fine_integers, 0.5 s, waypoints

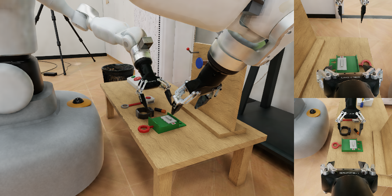R 441 -353 345, -5 58 -81, 100 8 0, 76. L 451 -191 283, 6 -70 -72, -100 -8 0, 97. Camera 162 -740 559, 37 85 -36, 92 -40 0
44107,-35314,34502,-17829,-19335,-5706,7607,45147,-19129,28327,18508,-17002,7506,9713

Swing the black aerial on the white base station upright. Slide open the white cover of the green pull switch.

44302,-29192,31335,-19405,-21120,-3344,7471,48239,-7549,32807,18444,-17044,7594,6785
